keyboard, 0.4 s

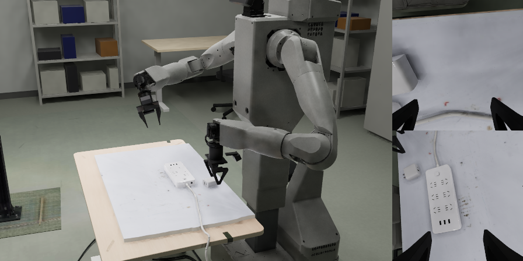R -194 664 1909, 29 78 -55, -96 24 -16, 54. L 81 820 1672, 0 100 -2, 26 -2 -97, 76. Camera 897, 0 34 94, 100 0 0

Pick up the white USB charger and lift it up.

R> d1 f1 L> a4 f3 w41 q7
